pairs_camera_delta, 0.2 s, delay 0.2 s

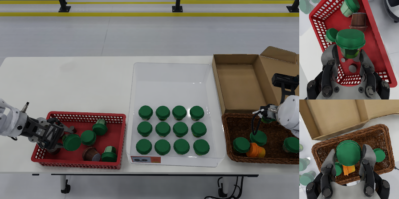R 414 47 726, 18 3 98, 95 24 -18, 60. L -282 132 719, 63 39 67, -40 90 -14, 49. Camera 773, -2 -57 -82

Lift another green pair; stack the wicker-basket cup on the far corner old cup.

R: position x=-46 y=-22 z=-16 rotation rx=+0.0 ry=-2.6 rz=-4.4 grip=-11 | L: position x=+13 y=-9 z=-19 rotation rx=-3.7 ry=+2.7 rz=-7.5 grip=-10
